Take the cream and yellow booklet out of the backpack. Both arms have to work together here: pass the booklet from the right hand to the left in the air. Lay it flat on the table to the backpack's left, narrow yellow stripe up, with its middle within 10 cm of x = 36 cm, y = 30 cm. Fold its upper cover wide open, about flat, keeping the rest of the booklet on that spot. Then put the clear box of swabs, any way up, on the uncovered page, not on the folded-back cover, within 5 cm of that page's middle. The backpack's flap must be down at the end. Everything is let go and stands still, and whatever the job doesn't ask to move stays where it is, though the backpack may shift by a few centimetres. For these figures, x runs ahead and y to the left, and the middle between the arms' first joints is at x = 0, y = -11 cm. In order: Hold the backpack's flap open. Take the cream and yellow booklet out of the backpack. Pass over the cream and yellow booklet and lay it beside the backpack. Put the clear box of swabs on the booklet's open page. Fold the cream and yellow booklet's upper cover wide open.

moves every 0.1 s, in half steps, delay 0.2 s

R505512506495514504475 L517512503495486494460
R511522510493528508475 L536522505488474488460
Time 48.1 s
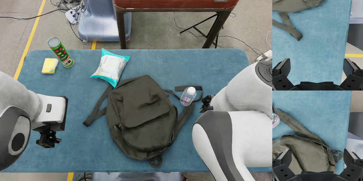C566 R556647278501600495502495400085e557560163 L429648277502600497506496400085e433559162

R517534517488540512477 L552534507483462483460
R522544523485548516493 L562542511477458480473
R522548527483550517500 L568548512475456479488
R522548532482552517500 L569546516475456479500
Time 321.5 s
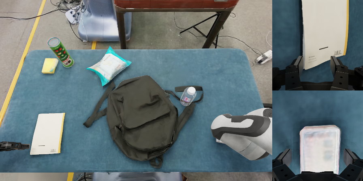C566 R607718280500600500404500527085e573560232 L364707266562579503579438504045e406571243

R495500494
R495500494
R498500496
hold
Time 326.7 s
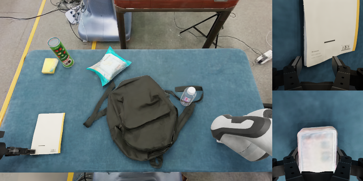C566 R606718279500600500404500527053e573560232 L368714260558582501582442502050e407571244

hold
R498480501 L504498500
R496462500 L509496500
R491440500 L513492499
R487420500 L515490499
R473402499 L520488500
R463390497 L524486500
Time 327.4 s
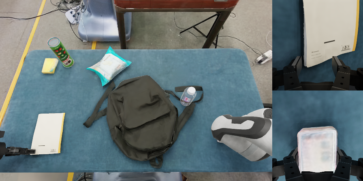C566 R607716280501600500403501526053e572559230 L368714260558582501582442502050e407571244

R454386491 L526484499
R447384485 L530482497
R447390481 L530478497
R449398480 L530476497
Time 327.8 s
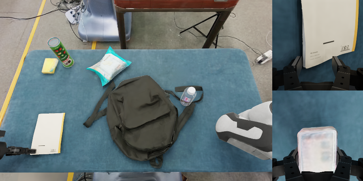C566 R604705282500600500403500526053e568555218 L368714261558582501582442501050e408571244

R457416478 L528474498
R467442478 L530468497501496497500
R478462477 L533462495499496494500
R485478478 L537454494500496491500
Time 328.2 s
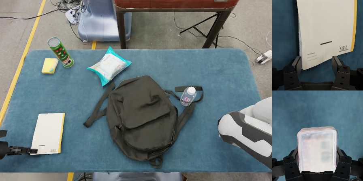C566 R599693283499600501403499526053e563552205 L370714261558581500581442500050e408571243

R490484478 L539448493500496491500
R491484480 L536450492498498492500
R492484482 L535450490497498495500
R491484485 L536452488496500495500
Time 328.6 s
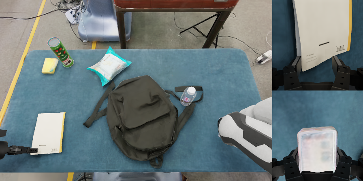C566 R597691282499600501403499526053e562552201 L372712262560580502580440500050e409569242

R493484490 L535454486
R497488493 L535454486
R500494496 L535456486
L533462485
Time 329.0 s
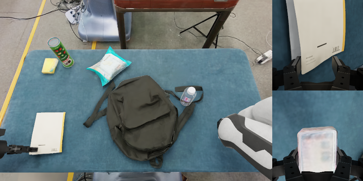C566 R596689280500600499404500527053e561552198 L373709262560580502580440501050e410567239

R503504501 L530466484
R502504504 L527472483
R502504504 L525474482
R502504504 L523474483
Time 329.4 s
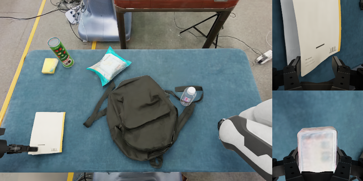C566 R596688280500600500404500527053e561552196 L374707263561580503580439500050e411566237

R504504503 L523474483
R504504503 L519476489
R504504503 L514480496
R504504503 L508488498
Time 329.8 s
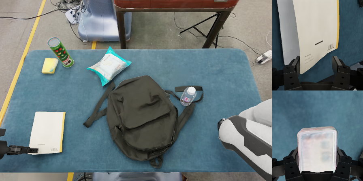C566 R596688280500600500404500527053e561552196 L376706261561579501579439502050e411565236

R504504503 L502494499
R504504503
R504502503 L496504500
R504502505 L496506500
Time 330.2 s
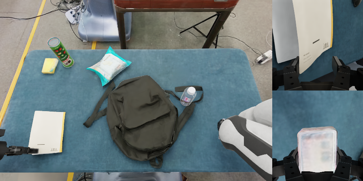C566 R596689279500600500404500527053e561552196 L378703260562579501579438502050e412563232

R503500505 L496506500
R503498505 L496506500
R503498505 L496506500
L496506500
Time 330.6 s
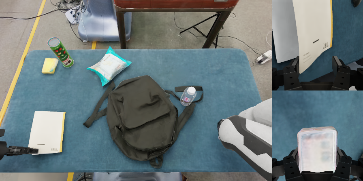C566 R596689279500600500404500527053e561552197 L378703260562579502579438501050e412562232

L496506500
L496506500
L496506500
L496506500
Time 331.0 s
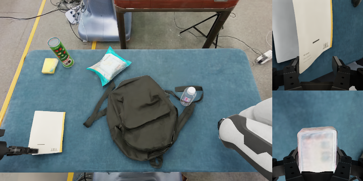C566 R596689280500600500404500527053e561552197 L378703260562579501579438502050e413562232

L513482500500500504500
L534460502500500509500
L533460504500500509500
L554440508506498513500
L570426507509496514500
L562436504511494510500
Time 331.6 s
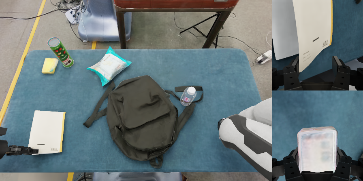C566 R596689280500600500404500527053e561552197 L379701260559581496581441503050e414560228

L578432506516494510500
L586432504515494513500
L599436504514496516500
L613438509514496516500
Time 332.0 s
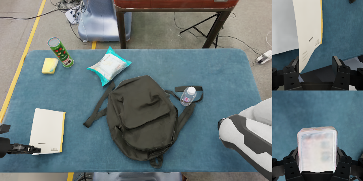C566 R596689280500600500404500527053e561552197 L385694260552585495585448503050e417555211

L590452509516496510500
L588462503515496508500
L588472499513496509500
L598482496509496509500
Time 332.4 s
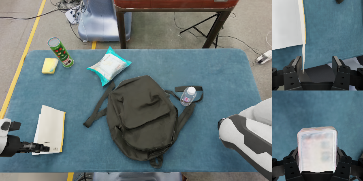C566 R596689280500600500404500527053e561552197 L398687261546589496589454503050e419553190

L607490496509498509500
R473500499500492500490 L607498496510498507500
R447500500500484500490 L604504496509498505500
R419498501500476500490 L585488498510496502500
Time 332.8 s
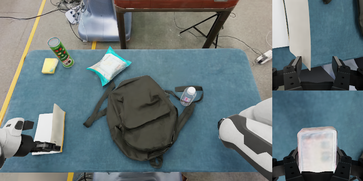C566 R596689280500600500404500527053e561552197 L410686262542591496591458502050e422554180

R402496497501472502490 L569470501510496498500
R409494494501476502490 L551460505512494497500
R408488492504478503490 L531440505511494495500
R405484491504478503490 L518426500508496494500
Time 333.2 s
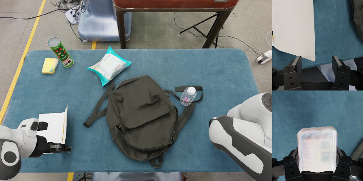C566 R586690282501600498401501515053e560552197 L420686261539592496592461502050e424555174

R412484491504480503490 L507424497508496494500
R409484490504480503490 L480420496507496497500
R410484487502480504490 L457420494508496498500
R414486487502482504490 L444424493506496499500
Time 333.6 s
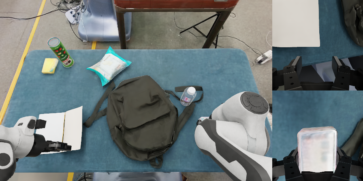C566 R574690283502600498400502502053e559552196 L422678262540591498591460502050e426558167

R414486485502482504490 L432428492
R414486485502482504490 L427432490
R414486485500480504490 L422436490
R438486485500488504490 L445452491505504497500
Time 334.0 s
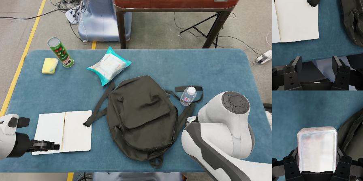C566 R561689284502600499401502490053e558552195 L413669262540592499591460504050e429559162

R440486486500486504490 L440460490
R437484488499486503490 L433466489
R424484489499482503490 L419466487
R416484491499480503490 L405470487
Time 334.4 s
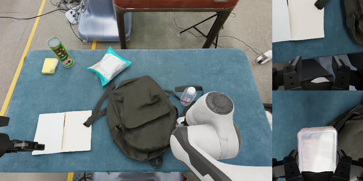C566 R551689284501600499402501481053e557552195 L403661261540591501591460504050e429560161

R413482494499478503490 L397476488
R415484498499478503490 L396480489
R439486498499486503490 L423490492
R440488499497486504490 L424490494496504500500
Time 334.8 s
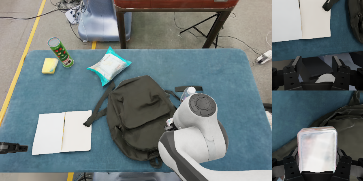C566 R539688283501600500405501469053e557552194 L391656260540591503591459503050e428559164

R437492498495486503490 L421488493497504499500
R425494500495482503490 L409484490
R440496499495486503490 L427486490
R436498501495484503490 L422486490
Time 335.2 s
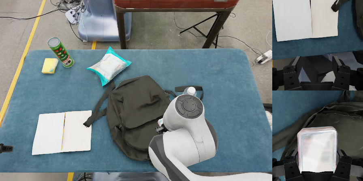C566 R530687283501600502408502461053e556552195 L379654260540592503592460504050e426556170

R434498500494484501490 L421484491497506499500
R424496503494480501490 L410482491498506496500
R439496502494486501490 L429486494498506496500
R436496501492484502490 L425486495
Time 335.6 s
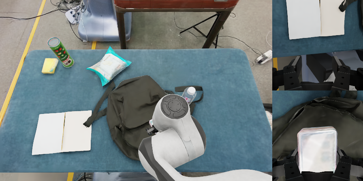C566 R520687284501600502412502452053e554552197 L368652258539592502592460504050e423555177

R435496502492484502490 L425484500
R426496502492480502490 L417480501502502495500
R440496499494486501490 L437482507504502494500
R431498499494482501490 L460488510504502494500
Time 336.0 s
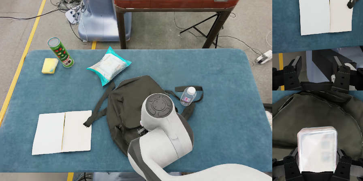C566 R510686284501600502417502444053e552552201 L356650256538592500592462503050e420553185

R429496500494482501490 L486494513504502494500
R428496503494480501490 L502496514506502493500
R446496503494486501490 L506496513507502492500
R455496503493488499490 L507494510507502492500
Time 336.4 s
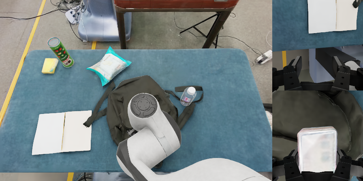C566 R500686284500600502423502437053e550552205 L348649255538593498593462504050e418553191

R464496504495488498490 L503496505506500495500
R466496503495488498490 L500498504
R470494501495490498490
R474494501496490497490
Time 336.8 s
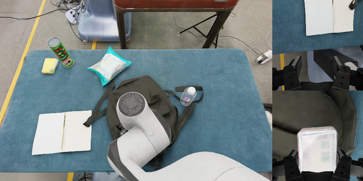C566 R492686285499600501427500432053e548553208 L349649256540592501592460502050e418553192

R479494503496492497490
R482494504496492497490
R484494503496492497490
R486494502496492497490
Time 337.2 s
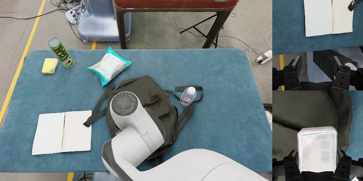C566 R488686284499600501430500429053e546553210 L349649257541591501591459502050e418553192

R490496502496494495490
R495496503496496495490
R499496503497496495490
R504494503
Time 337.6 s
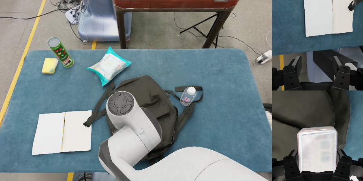C566 R485686284499600500431499427053e546553211 L349649257541591501591459502050e418553192

R504494503
R505494502
R505494502
R504494503
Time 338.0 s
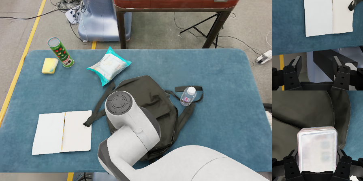C566 R485686285499600500432500426053e545553212 L349649257541591501591459502050e418553192

R504496503
R503498501
hold
hold
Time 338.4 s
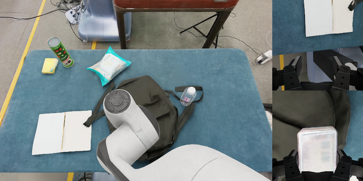C566 R485686285501600500433500426053e545553212 L349649257541591501591459502050e418553192

hold
R472502502501498502490
R442504503501494502490
R412504501501490502490
R418506499498492501490
R411510498498492501490
